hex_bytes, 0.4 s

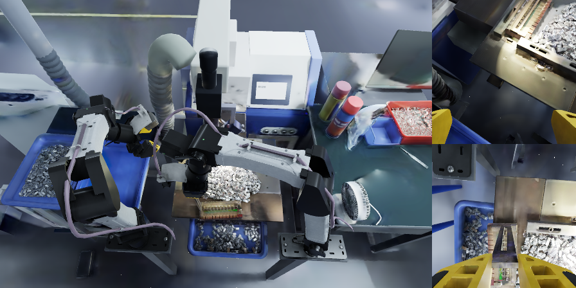R -72 693 303, -22 97 -4, -5 3 100, 19. L -217 703 489, 62 71 32, 46 -1 -89, 78. Camera 871, 0 83 55, 100 0 0

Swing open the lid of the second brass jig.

AA47F9A558097967FAD438008008008008008002B6
